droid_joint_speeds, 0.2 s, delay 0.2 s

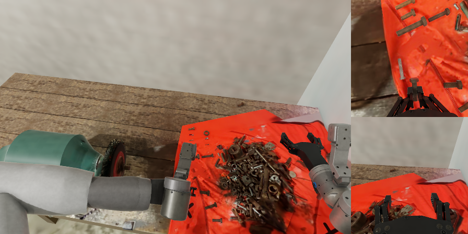R joints 11 10 3 -116 8 52 8, 576 -233 167, 96 13 -25, 14 -99 1, 72. L joints -93 40 107 -117 -142 6 68, 428 93 20, 50 -4 -87, -8 -100 0, 9. Camera 121 71 710, 66 10 -75, 15 -99 0

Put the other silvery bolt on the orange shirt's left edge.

[0.00, 0.00, 0.00, 0.00, 0.00, 0.00, 0.00, 0.00, 0.00, -0.01, 0.00, 0.00, 0.00, -0.01, 0.00, 1.00]
